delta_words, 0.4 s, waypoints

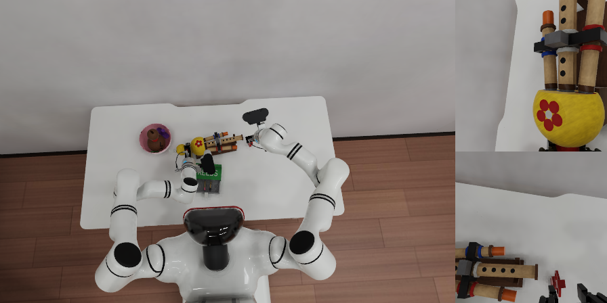R 112 1158 427, -11 94 33, 95 0 31, 31. L -176 1212 393, -12 71 70, 15 71 -69, 30. Camera 1300, 0 95 30, 100 0 0

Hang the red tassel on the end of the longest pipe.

R left 5 down 39 away 12 tipaway 0 L right 0 tipaway 0 close 30
